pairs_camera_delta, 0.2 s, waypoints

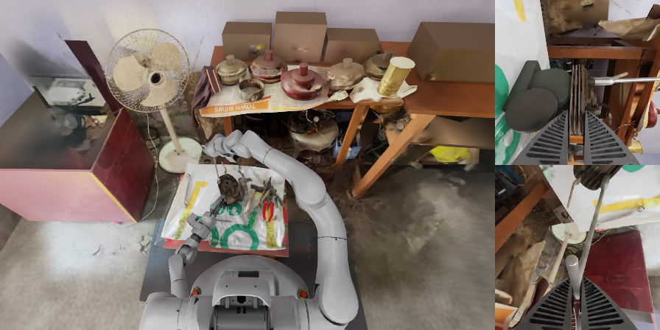R -203 -84 1208, -52 -2 85, -52 80 -30, 11. L -137 184 1350, 47 -70 54, -3 -62 -78, 23. Camera 1290, -3 -63 -78

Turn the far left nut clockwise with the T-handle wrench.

R: position x=+7 y=-1 z=+8 rotation rx=-6.6 ry=+1.6 rz=+15.0 grip=-11 | L: rotation rx=+0.0 ry=-0.1 rz=+0.1 grip=-23
